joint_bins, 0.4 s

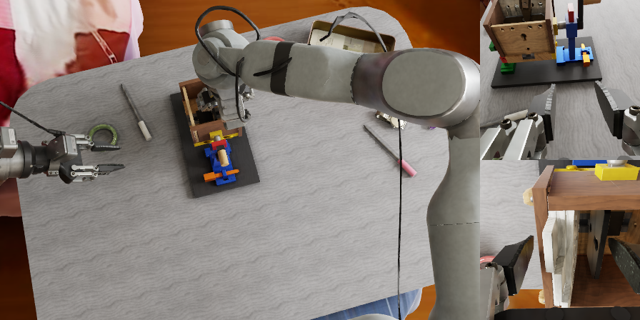R joints -137 -81 79 70 -4 28 -50, 600 -37 159, 22 -1 -98, 0 100 -1, 70. L joints 147 41 -77 -63 -77 -25 67, 524 200 200, 0 -82 -57, -100 1 0, 35. Camera 106 63 1254, 31 -9 -95, -26 -97 0

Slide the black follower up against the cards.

119 129 135 123 120 128 125 180 128 128 128 128 128 128 128 88
